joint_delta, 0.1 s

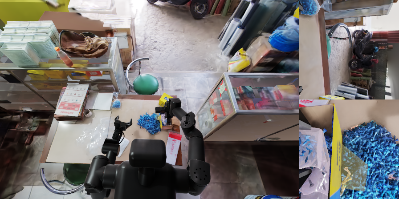R joints -71 -11 116 -37 -28 13 72, 484 -155 73, -32 6 -95, 94 16 -31, 64. L joints 20 9 -2 -107 7 10 -5, 466 210 160, 95 -18 -24, -18 -98 4, 107. Camera -13 -4 1361, 48 1 -88, 5 -100 2

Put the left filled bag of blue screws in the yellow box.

R505498500487500509489514
